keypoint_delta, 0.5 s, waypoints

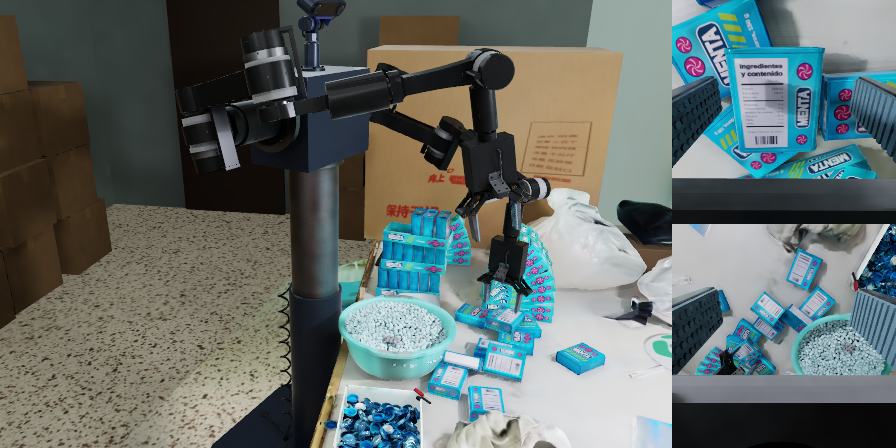R 332 420 1096, 20 98 7, -96 21 -20, 82. L 477 784 1454, -2 100 0, -77 -2 64, 83. Base. Camera 884, 0 34 94, 100 0 0

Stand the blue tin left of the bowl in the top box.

R500500500504499500496501499 L501504496503502500511497496 B500500500
